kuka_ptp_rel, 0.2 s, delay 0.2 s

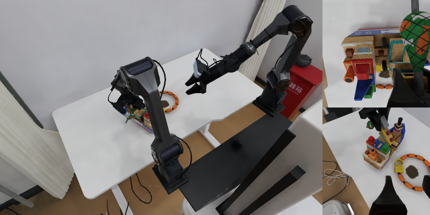R joints 56 92 -38 12 -10 -12, 227 16 266, 43 61 -67, 82 -58 0, 49. L joints 1 113 -61 -28 39 -84, 352 231 162, 7 -30 -95, 97 24 -1, 31. Camera -257 508 932, 53 -37 -77, -57 -82 0

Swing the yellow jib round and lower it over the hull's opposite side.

R: GRIP(49.9)
L: PTP_REL {A1 5.97, A2 4.02, A3 1.67, A4 -11.58, A5 5.28, A6 16.87}
L: GRIP(0.0)
